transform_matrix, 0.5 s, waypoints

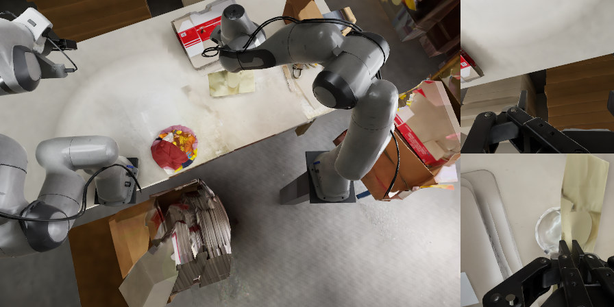R 438 -44 135, 1 0 -100, -98 -21 -1, 9. L 350 537 418, 50 1 -86, -2 100 -1, 88. Camera -247 -8 1247, 25 -2 -97, -2 -100 1
right matrix: 0.209 -0.978 0.010 0.438 -0.978 -0.209 0.004 -0.044 -0.001 -0.011 -1.000 0.135; gripper: 0.009
left matrix: -0.863 -0.020 0.504 0.350 -0.020 1.000 0.005 0.537 -0.504 -0.005 -0.864 0.418; gripper: 0.088

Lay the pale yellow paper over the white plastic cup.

right matrix: 0.224 -0.975 -0.001 0.488 -0.975 -0.224 -0.003 -0.026 0.003 0.002 -1.000 0.082; gripper: 0.000
